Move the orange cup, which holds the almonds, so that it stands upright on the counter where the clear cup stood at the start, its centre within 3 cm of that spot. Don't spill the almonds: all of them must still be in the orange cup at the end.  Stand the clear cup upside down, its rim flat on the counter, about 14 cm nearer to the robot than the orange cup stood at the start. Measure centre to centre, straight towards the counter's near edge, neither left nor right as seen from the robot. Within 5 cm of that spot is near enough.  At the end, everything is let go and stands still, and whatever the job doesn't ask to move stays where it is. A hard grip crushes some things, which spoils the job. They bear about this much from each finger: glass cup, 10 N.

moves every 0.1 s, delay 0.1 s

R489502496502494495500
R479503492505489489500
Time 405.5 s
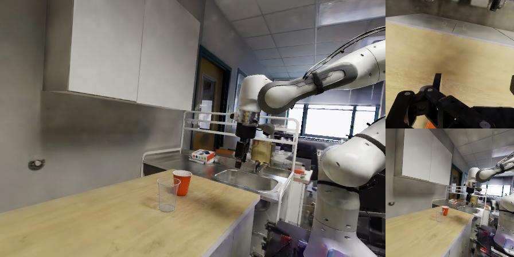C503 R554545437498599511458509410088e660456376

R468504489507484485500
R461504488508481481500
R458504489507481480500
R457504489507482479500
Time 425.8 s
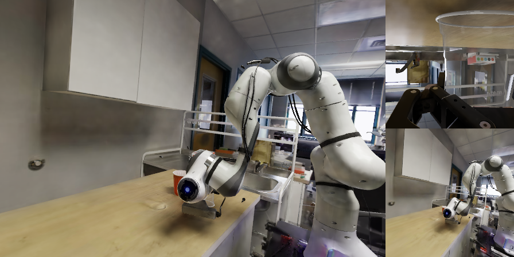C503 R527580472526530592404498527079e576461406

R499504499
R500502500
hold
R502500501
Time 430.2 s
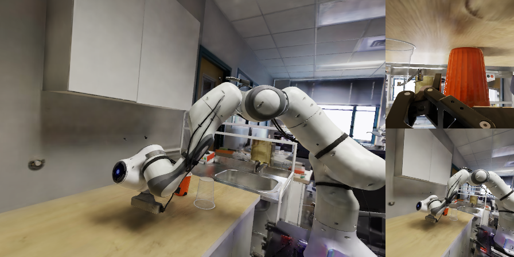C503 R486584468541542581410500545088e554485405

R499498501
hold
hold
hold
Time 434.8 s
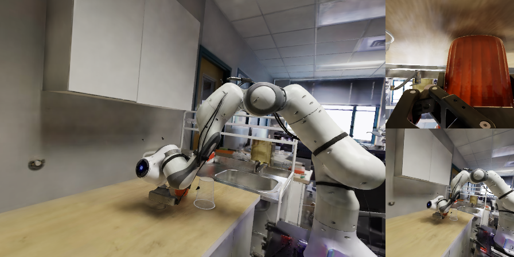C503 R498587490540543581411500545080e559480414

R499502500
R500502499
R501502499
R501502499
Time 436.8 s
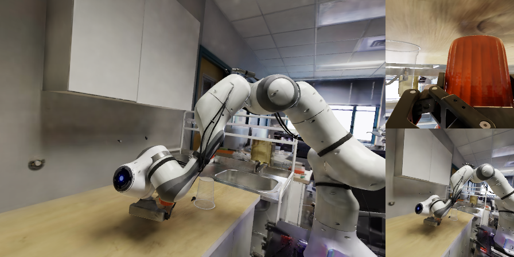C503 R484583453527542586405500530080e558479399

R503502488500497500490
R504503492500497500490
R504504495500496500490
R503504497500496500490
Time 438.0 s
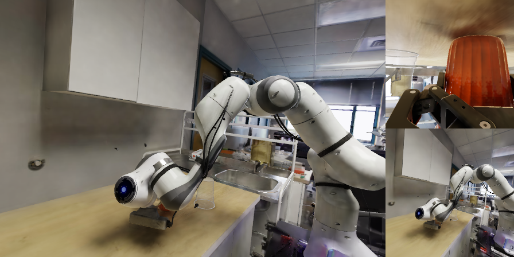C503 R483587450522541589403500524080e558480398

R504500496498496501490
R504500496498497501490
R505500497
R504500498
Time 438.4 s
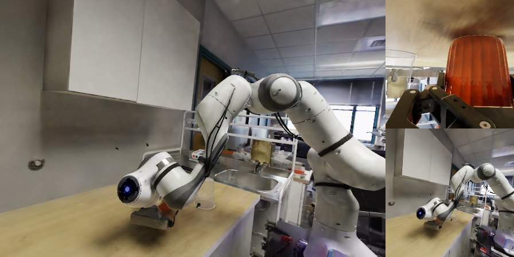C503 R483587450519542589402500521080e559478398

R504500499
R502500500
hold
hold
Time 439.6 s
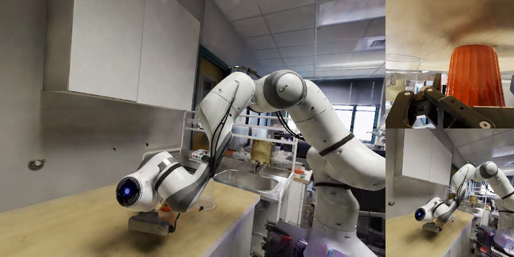C503 R483587440517544588402500519088e560477395

R491483481502503499500
R491474480502503499500
R492465478502503498500
R493468482502503498500
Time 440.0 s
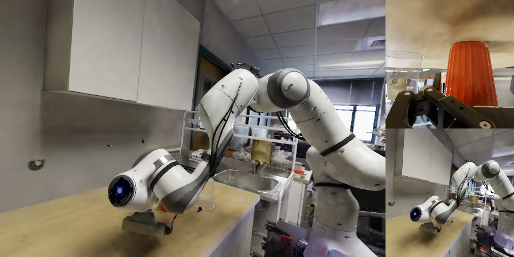C503 R481583433516544588402498519088e560477393

R495474487501502497500
R497482494501502497500
R499488500500502497500
R499490501500502497500
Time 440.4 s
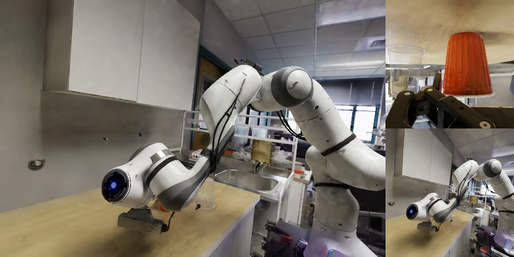C503 R480578428516543589402497519088e561476391

R499490501500502497500
R498491501500502497500
R498493501
R499497501
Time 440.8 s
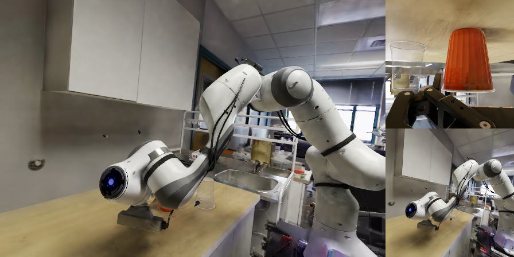C503 R480576429519543588402500521088e561476391

hold
R500502501
R500502501
R500502500
R500502500
R499502500
R499502500
hold
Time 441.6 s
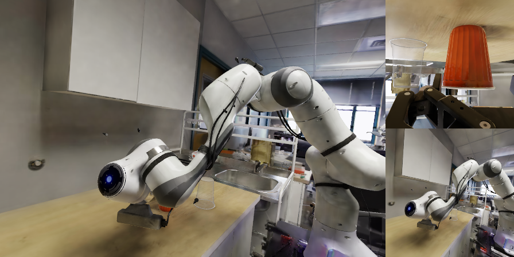C503 R480575429520543588402501521088e561476391

hold
hold
hold
hold
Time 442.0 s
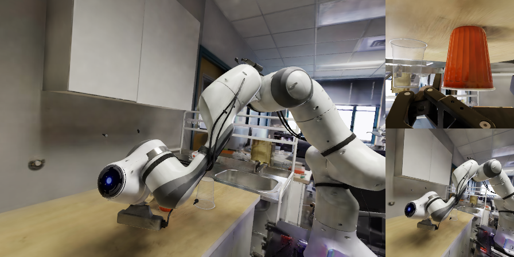C503 R480576429519543588402501521088e561476391

hold
hold
hold
hold
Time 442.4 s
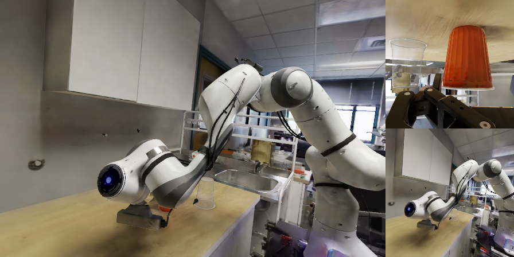C503 R480576429519543588402500521088e561476391

hold
hold
hold
hold
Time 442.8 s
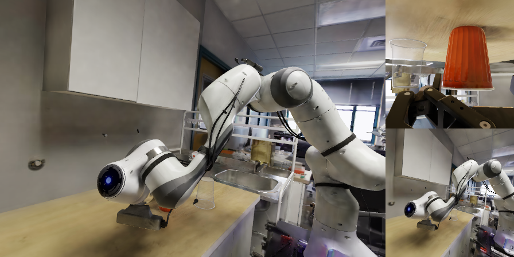C503 R480576429519543588402500521088e560476391

hold
hold
hold
hold
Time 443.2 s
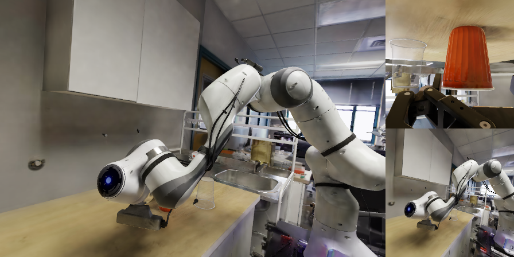C503 R480576429519543588402500521088e560476391

done
